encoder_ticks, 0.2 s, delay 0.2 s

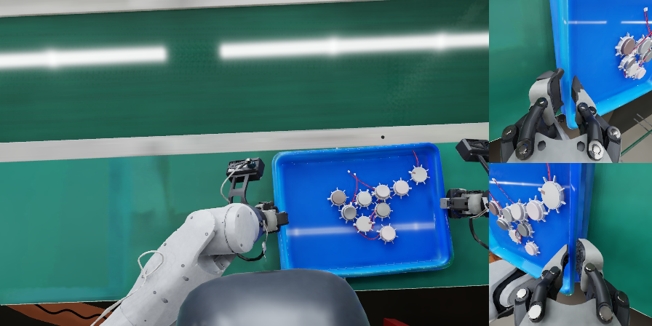R joints -42 -7 15 -89 18 -11 46, 316 -397 66, 14 46 -88, 3 -89 -46, 10. L joints 75 -84 -46 -100 51 44 -66, 304 -60 65, 16 -44 -88, 1 -89 45, 9. Camera 191 12 1294, 18 -1 -98, -5 -100 0
1567,1974,2214,1040,2258,1922,2571,10,2897,1092,1521,912,2627,2544,1297,9

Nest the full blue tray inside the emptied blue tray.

1558,1958,2206,1061,2252,1910,2563,0,2914,1072,1506,935,2644,2523,1303,0
